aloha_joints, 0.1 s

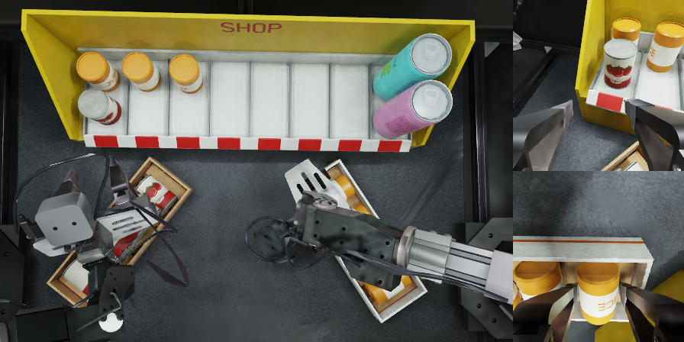R joints -15 19 18 -13 64 -41, 138 -146 33, 13 -22 -97, 83 55 -1, 41. L joints -2 7 37 56 82 -136, 180 217 145, 83 27 -49, 29 -96 -3, 48. Camera 149 -2 708, 5 -3 -100, 0 -100 3
[-0.029, 0.117, 0.644, 0.983, 1.426, -2.378, 0.90, -0.263, 0.335, 0.311, -0.226, 1.118, -0.718, 0.77]

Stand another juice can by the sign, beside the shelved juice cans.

[0.104, 0.062, 0.455, 0.585, 1.451, -2.279, 0.88, -0.260, 0.299, 0.275, -0.224, 1.199, -0.720, 0.52]
